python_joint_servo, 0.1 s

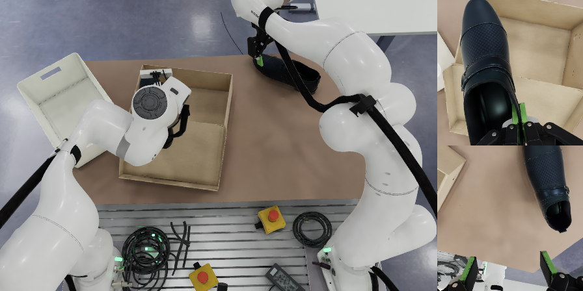R joints 15 31 12 -64 -8 74 -5, 568 -180 230, -31 -19 -93, 54 -84 -1, 88. L joints -4 -41 -35 -145 -8 130 -40, 360 142 234, 39 2 -92, 18 -98 5, 7. Camera -146 3 1177, 40 0 -92, -3 -100 -1
right.servo_j([0.267, 0.537, 0.209, -1.109, -0.139, 1.291, -0.079])
right.gripper.move(0.088)
left.servo_j([-0.078, -0.711, -0.611, -2.538, -0.144, 2.274, -0.705])
left.gripper.move(0.007)

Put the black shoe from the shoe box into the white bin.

right.servo_j([0.247, 0.628, 0.196, -1.032, -0.218, 1.326, -0.270])
left.servo_j([-0.068, -0.777, -0.511, -2.614, -0.135, 2.275, -0.644])
left.gripper.move(0.000)
